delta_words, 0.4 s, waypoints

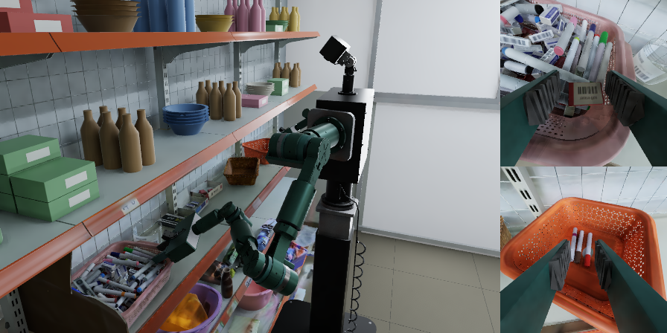R 160 646 2246, -72 58 39, 48 1 88, 28. L -297 683 1041, -78 61 15, 6 -16 98, 49. Camera 779, 0 34 94, 100 0 0

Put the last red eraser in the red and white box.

R right 0 tipnear 1 open 1 L left 2 down 6 away 2 tipaway 0 open 1
